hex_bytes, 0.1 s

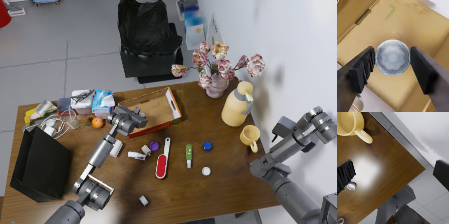R 515 1116 445, 0 100 -3, 78 -2 -63, 96. L -182 1277 698, 32 81 48, 83 0 -55, 41. Camera 1381, -2 87 49, 100 2 0

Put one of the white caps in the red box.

8008008008008008000007C27FE88A800800800ACB
